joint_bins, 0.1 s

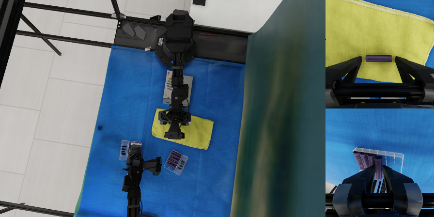R joints 14 10 38 22 22 85, -121 -95 26, -21 32 -92, -2 -95 -32, 13. L joints 8 12 28 -2 39 3, 50 81 27, 1 -19 -98, -99 -11 1, 65. Camera 25 -94 1302, -3 18 -98, 99 16 0

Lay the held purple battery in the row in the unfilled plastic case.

128 128 128 128 128 128 20 128 128 128 128 128 127 255
